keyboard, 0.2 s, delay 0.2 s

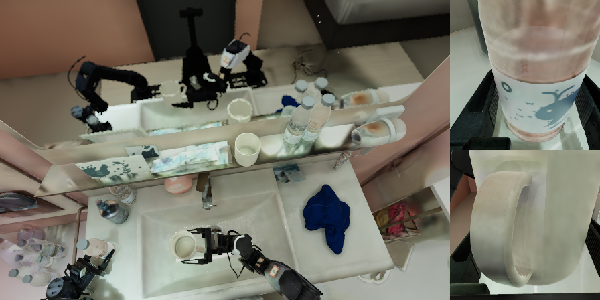R -126 877 100, -98 -18 -8, -8 -1 100, 80. L -463 1050 111, 45 8 89, 89 1 -45, 58. Camera 1101, 0 89 46, 100 0 0

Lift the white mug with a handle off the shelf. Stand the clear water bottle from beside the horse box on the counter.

R> f1 x41 L> x40
